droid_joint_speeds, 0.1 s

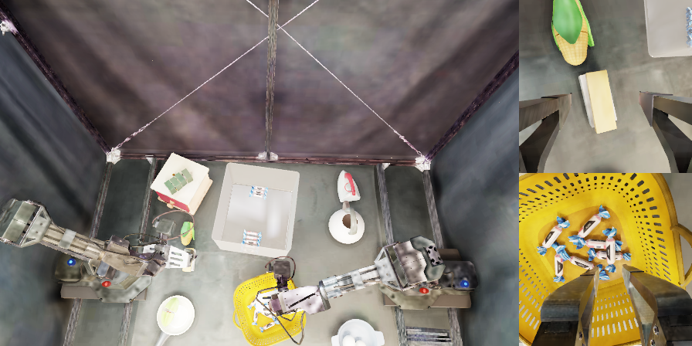R joints 16 20 5 -5 63 104, -100 -47 73, 9 3 -100, 7 -100 -2, 24. L joints -14 -32 65 38 49 -117, 44 263 86, 36 -32 -87, -21 -94 26, 62. Camera -220 12 1243, 43 1 -90, 2 -100 0

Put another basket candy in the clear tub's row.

[0.01, -0.01, -0.01, 0.00, 0.01, 0.00, 0.61, 0.00, 0.00, 0.00, 0.00, 0.00, 0.00, 0.01]
